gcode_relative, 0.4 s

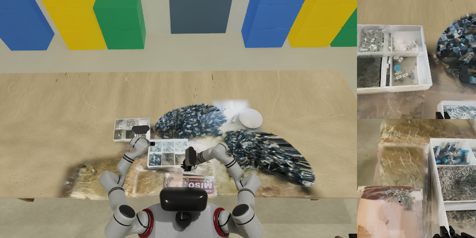R 336 -2 78, 3 57 -82, 100 1 4, 3. L 487 211 73, 42 -2 -91, 0 -100 3, 3. Camera -97 9 1317, 53 1 -85, 0 -100 -1

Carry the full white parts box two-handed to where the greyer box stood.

T1 G91 G1 X2.0 Y50.1 Z0.0 A-0.3 B0.1 C1.4 S0.0
T2 G91 G1 X-3.4 Y53.8 Z0.1 A0.1 B0.5 C1.5 S0.0
